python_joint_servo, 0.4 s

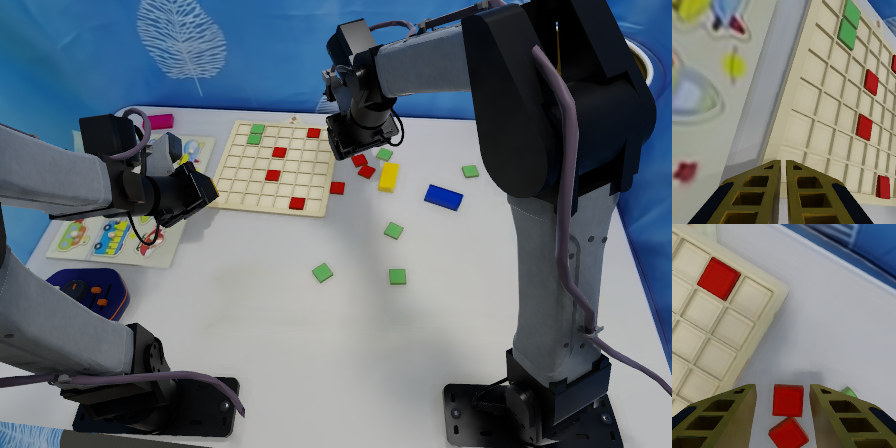R joints 27 119 83 -29 2 1, 430 -14 34, 38 16 -91, 43 -90 2, 35. L joints 14 89 31 2 28 -17, 328 232 20, 58 -33 -74, 20 -83 52, 2. Camera -79 -21 555, 55 5 -84, 4 -100 -4
right.servo_j([0.476, 2.079, 1.446, -0.513, 0.041, 0.014])
right.gripper.move(0.035)
left.servo_j([0.239, 1.559, 0.541, 0.028, 0.487, -0.292])
left.gripper.move(0.002)

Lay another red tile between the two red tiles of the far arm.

right.servo_j([0.464, 2.078, 1.409, -0.505, 0.013, 0.002])
right.gripper.move(0.036)
left.servo_j([0.238, 1.565, 0.541, 0.016, 0.476, -0.290])
